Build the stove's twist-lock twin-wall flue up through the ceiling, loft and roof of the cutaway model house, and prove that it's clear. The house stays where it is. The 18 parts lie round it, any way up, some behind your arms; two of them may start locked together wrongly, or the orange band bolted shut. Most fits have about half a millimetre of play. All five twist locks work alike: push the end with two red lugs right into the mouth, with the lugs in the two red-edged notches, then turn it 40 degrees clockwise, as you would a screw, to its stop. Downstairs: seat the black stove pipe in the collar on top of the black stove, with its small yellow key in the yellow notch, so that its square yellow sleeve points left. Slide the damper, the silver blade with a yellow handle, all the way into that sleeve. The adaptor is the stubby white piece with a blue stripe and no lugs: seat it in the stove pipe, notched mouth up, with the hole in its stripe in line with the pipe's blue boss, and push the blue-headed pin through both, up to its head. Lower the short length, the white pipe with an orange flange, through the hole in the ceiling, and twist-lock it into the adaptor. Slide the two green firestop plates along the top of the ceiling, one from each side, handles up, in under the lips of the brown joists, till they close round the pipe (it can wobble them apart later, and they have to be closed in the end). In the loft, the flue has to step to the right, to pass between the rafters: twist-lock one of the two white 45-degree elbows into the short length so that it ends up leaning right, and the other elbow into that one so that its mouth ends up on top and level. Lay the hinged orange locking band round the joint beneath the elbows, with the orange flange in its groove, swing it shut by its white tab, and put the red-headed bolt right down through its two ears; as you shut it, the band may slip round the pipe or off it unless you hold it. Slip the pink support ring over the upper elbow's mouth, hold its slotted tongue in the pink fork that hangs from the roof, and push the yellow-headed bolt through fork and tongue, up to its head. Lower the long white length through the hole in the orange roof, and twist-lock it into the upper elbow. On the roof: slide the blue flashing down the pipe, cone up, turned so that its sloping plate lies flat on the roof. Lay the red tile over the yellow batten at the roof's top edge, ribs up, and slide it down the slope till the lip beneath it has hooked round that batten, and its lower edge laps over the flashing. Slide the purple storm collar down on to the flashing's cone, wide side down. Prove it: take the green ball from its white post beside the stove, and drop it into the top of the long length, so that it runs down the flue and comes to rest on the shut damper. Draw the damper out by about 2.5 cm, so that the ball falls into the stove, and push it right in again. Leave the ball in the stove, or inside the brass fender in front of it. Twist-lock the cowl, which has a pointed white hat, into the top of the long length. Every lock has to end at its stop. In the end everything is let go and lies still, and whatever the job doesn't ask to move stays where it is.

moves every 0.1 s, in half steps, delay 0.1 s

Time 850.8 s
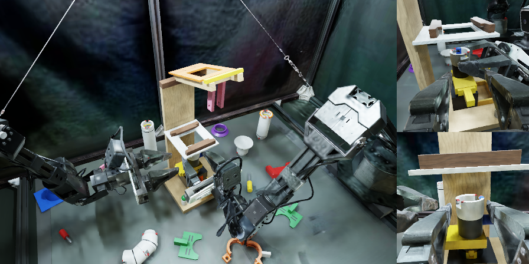C542 R495628373447473580583500555045 L487626364591495540540499409045

L518474489505494494500
L518474489504492491500
L516474490504492491500
L517474488505492494500
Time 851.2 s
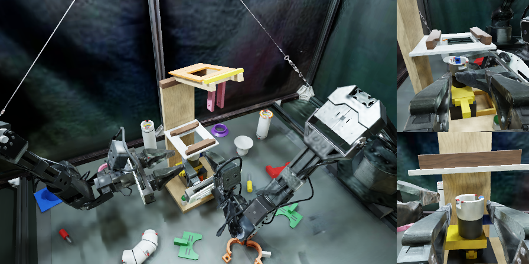C542 R495628373447473580583500555045 L490623363589490545545499411045

L514474489505490494500
L516472485505490494500
L514474484505492494500
L511476485505490494500
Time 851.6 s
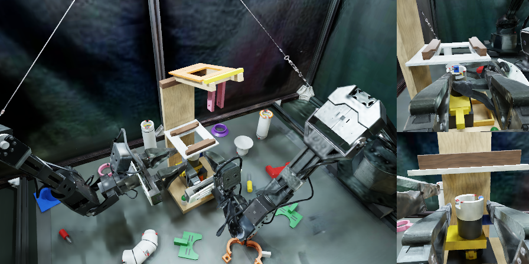C542 R495628373447473580584500555045 L492620362585485551551499414045

L508476486506488492500
L510474483504486491500
L508474482503484493500
L507474481505484494500
